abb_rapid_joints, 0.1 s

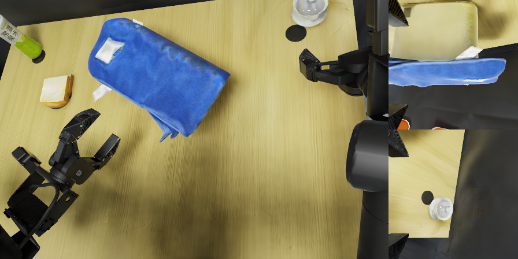R joints 4 -19 -20 -138 -2 77 36, 476 -331 214, 77 21 -60, 25 -97 -2, 108. L joints -30 73 -102 -145 134 -56 -21, 339 135 192, 87 -43 -23, 20 -10 97, 108. Camera 147 -209 712, 29 26 -92, 8 -96 -25
T_ROB_R: MoveAbsJ [4.1,-19.2,-20.0,-138.1,-2.5,77.5,36.2], vmax, fine, tool0;
T_ROB_R: g_MoveTo 108.0;
T_ROB_L: MoveAbsJ [-30.3,72.5,-102.4,-145.0,133.8,-55.9,-21.0], vmax, fine, tool0;
T_ROB_L: g_MoveTo 108.0;

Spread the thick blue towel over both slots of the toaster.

T_ROB_L: MoveAbsJ [-29.7,73.8,-102.9,-146.1,132.9,-56.2,-22.0], vmax, fine, tool0;
T_ROB_L: g_MoveTo 107.6;
